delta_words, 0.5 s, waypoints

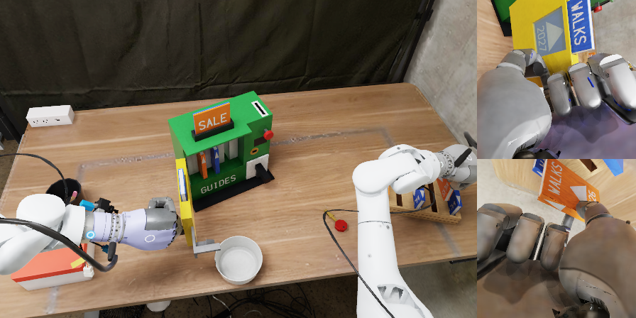R 532 726 561, 23 94 25, -97 20 15, 7, tips -56 -153 225, -56 -170 228, -30 -142 132, -9 -145 129, 10 -152 121. L -160 713 423, 12 48 87, 99 0 -13, 0, tips -46 170 207, -49 176 211, -24 157 120, -4 160 116, 15 165 107. Camera 876, 0 77 64, 100 0 0

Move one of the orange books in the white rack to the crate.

R right 17 down 26 near 3 tipaway 1 cw 6 tipleft 8 close 7t500500500i500500500r500500500 L left 3 down 5 near 3 tipnear 1t500499501i500500500r500500500l500500500
